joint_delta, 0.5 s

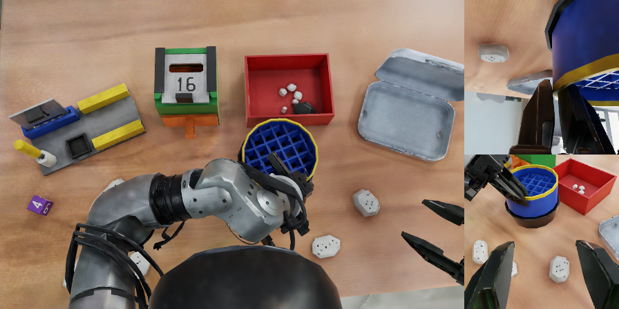R joints 45 -49 -44 -23 53 3 69, 147 -237 157, 59 70 -40, 73 -68 -9, 49. L joints -71 19 -56 -14 71 -59 -65, 221 -103 87, 36 -52 -78, 83 56 1, 6. Camera 113 16 689, 25 -1 -97, -4 -100 0

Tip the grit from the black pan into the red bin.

R500500500500500500500501 L512501494498520501510494
